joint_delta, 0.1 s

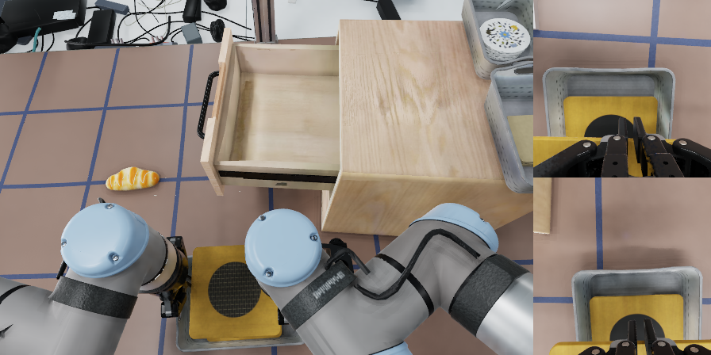R joints 126 -96 122 -115 -91 125, 253 -27 166, -1 0 -100, -100 -3 1, 10. L joints -106 -70 -132 -68 90 252, 267 156 167, 0 1 -100, 100 4 0, 10. Camera 175 -26 807, 42 4 -91, -2 -100 -5

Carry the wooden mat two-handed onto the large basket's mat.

R498505508483505498501 L498494490518496499501
